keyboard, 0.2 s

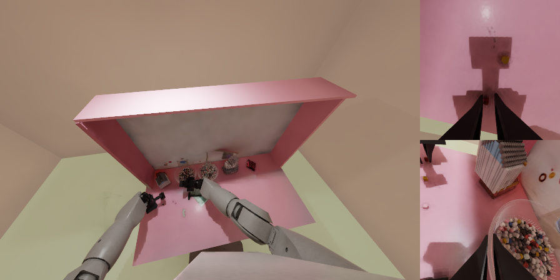R -215 938 353, -79 57 22, 2 -33 94, 7. L -417 987 201, 1 100 -1, 57 -1 -82, 17. Base. Camera 1003, 0 75 66, 100 0 0

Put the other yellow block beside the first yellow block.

R> x5 L> d5 r31 w8 z8
